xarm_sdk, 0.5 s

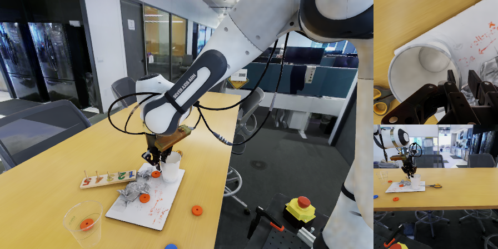R 562 81 99, -1 -10 -99, 2 99 -10, 24. Camera 115 451 547, 59 -68 -42, -74 -67 3
arm.set_servo_cartesian([562.4, 80.8, 99.3, -174.0, -0.3, 179.1])
arm.set_gripper_position(235)

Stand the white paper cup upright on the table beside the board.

arm.set_servo_cartesian([557.2, 74.7, 99.4, -173.7, -0.1, 178.7])
arm.set_gripper_position(2)
